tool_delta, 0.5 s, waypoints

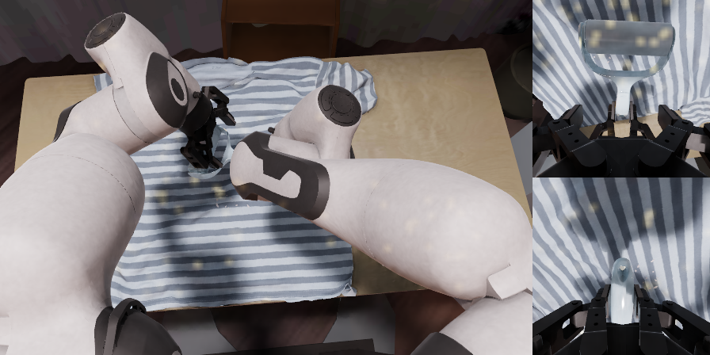R -1 873 332, -32 94 8, -25 0 -97, 25. L -82 799 349, 41 90 -11, 25 1 97, 85. Camera 1004, 0 94 33, 100 0 0

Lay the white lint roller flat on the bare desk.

R499501496501500500475 L501505561499499502500
